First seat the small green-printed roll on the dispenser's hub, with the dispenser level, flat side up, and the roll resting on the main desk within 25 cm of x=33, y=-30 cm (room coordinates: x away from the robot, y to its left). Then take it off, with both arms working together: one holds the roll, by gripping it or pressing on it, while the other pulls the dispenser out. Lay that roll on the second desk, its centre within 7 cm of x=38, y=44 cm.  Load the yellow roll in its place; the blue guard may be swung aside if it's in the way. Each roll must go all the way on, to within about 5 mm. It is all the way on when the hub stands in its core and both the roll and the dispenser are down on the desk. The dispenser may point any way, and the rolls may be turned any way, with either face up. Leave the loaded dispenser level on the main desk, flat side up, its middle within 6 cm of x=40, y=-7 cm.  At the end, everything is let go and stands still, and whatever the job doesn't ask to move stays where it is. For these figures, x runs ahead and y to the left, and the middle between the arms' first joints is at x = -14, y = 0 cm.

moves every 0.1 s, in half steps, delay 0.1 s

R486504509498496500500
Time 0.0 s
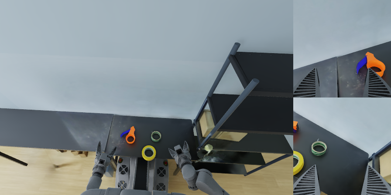C551 R557769356501566575589465530119e610732242 L428777361505538592595528484119e437738198

R473510517496492498500
R446518533494484498500
R426524546492476498500e527432591
R411526561492470496500e520414615
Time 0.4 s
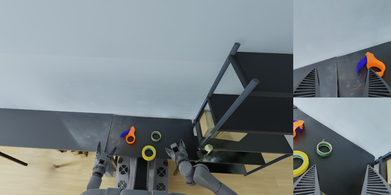C551 R547772362493569572585466540119e613725254 L428777361505538592595528484119e437738198

R401540559492466498500
R438522539494480496500
R445488559502480498500e498518614
R459476558502488494500e481564633
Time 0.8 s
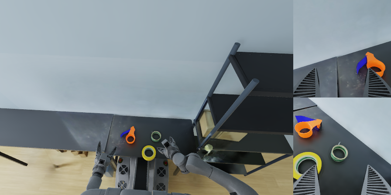C551 R534782366482575564578471555119e615719268 L428777361505538592595528484119e437738198

R420486578498476492500e441610681
R375492601496462492500e405628721
R326498619494446492500e371622753
R286502629493432490500e362570768
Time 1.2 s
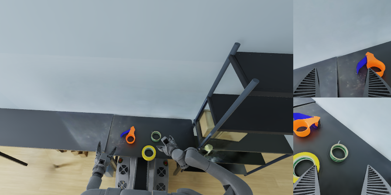C551 R532787371481578560578475557119e611730280 L428777361505538592595528484119e437738198

R271504634493424486500e360516764
R274508628493424484500e362472741
R300512623493430484500e375436707
R332510613493442486500e390412666
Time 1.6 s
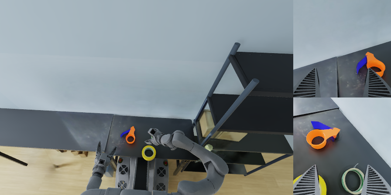C551 R503793387465581546556479580119e594738309 L428777361505538592595528484119e437738198

R351518604491448488500e393406636
R375508597494458492500e399414607
R394502584496466494500e402432581
R427488560500478498500
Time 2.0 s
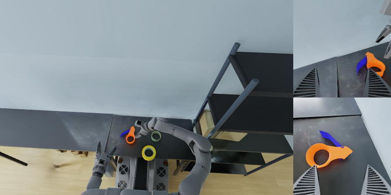C551 R476801405458587526525484595119e575726332 L428777361505538592595528484119e437738198

R452496533500486500500
R477498517
R492498506
hold
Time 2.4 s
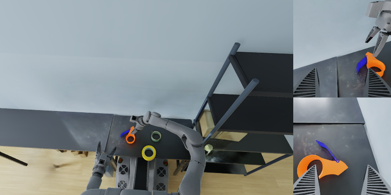C551 R470800409456587523520484597119e567722337 L428777361505538592595528484119e437738198

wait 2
R496508492
R489516483500498500500
R485540481
R483560485
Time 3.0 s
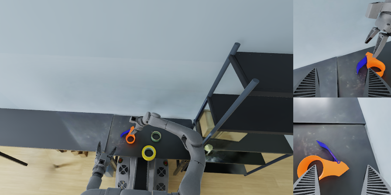C551 R468803407456587523519484597119e567723337 L428777361505538592595528484119e437738198

R488560493
R490550497
R494538500
R494530498
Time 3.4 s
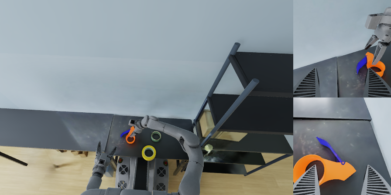C551 R466811407456587523519484597119e565727336 L428777361505538592595528484119e437738198

R496518498500498500493
R498510498500498500493
R500504498
R500504498
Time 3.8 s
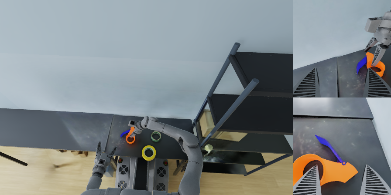C551 R466814407456587523518484597112e564729336 L428777361505538592595528484119e437738198

R500504498
R500504498
R500504498498500500460
R500502498498500500460
R500502498500500498460
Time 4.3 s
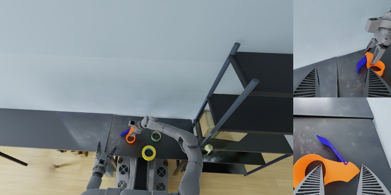C551 R466814407456587522518484597092e564729336 L428777361505538592595528484119e437738198

R500502498500500498460
R502500500500502500460
R504500500
R504502500
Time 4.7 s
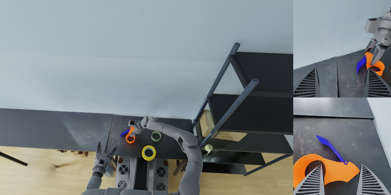C551 R465814407456587522518484597092e564729336 L428777361505538592595528484119e437738198

R504502500
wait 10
R504482500
R504464500
R504428506 L514506507498504500500e448512505
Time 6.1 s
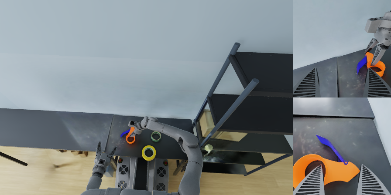C551 R466813406457587522518484597092e564728336 L428777361505538592595528484119e436738198

R504402508 L529512513496508498500e429526514
R551420511504498498490 L559520527494518496500
R595448513508498494490 L578526538492524496500
R629474519510500491490 L595534549488530497500
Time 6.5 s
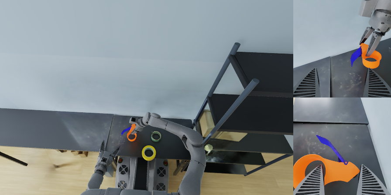C551 R475799407458588523517483597092e572720335 L438782365515543589593524472119e425748206

R637484519510500493490 L605536555488532495500
R643488519510500493490 L607534560490532495500
R643488519510498493490e583490440 L605536561488532495500
R631488517510498493490e569496442 L605536561488532495500
